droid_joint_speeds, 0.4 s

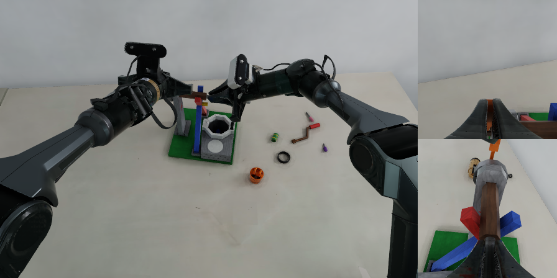R joints 14 130 -103 69 55 -106, 493 -12 183, 24 85 -47, 97 -20 14, 10. L joints -19 108 -78 52 13 -58, 509 109 238, 84 -17 -51, -21 -98 -2, 7. Camera -2 27 714, 56 -3 -83, -5 -100 0

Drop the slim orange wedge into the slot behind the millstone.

[0.00, 0.00, 0.00, 0.00, 0.00, 0.00, 1.00, -0.01, 0.02, 0.03, 0.21, -0.02, -0.22, 1.00]
